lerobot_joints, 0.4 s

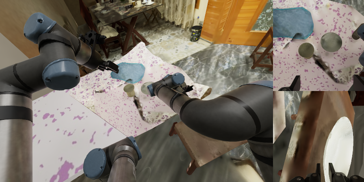R joints -45 -140 -70 -113 73 75, 519 -83 40, -32 -75 -58, -20 -54 82, 17. L joints -44 -54 -109 -86 69 41, 378 366 459, 49 0 -87, 1 -100 0, 87. Camera 70 2 785, 51 41 -75, 41 -89 -20
{"right_j1.pos": -44.7, "right_j2.pos": -140.0, "right_j3.pos": -70.0, "right_j4.pos": -112.6, "right_j5.pos": 72.6, "right_j6.pos": 75.3, "right_grip.pos": 20, "left_j1.pos": -44.1, "left_j2.pos": -53.6, "left_j3.pos": -109.3, "left_j4.pos": -85.5, "left_j5.pos": 69.5, "left_j6.pos": 41.1, "left_grip.pos": 100}

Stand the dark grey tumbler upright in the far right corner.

{"right_j1.pos": -44.3, "right_j2.pos": -139.6, "right_j3.pos": -66.8, "right_j4.pos": -116.2, "right_j5.pos": 72.9, "right_j6.pos": 75.6, "right_grip.pos": 66, "left_j1.pos": -44.1, "left_j2.pos": -53.6, "left_j3.pos": -109.3, "left_j4.pos": -85.5, "left_j5.pos": 69.5, "left_j6.pos": 41.1, "left_grip.pos": 100}
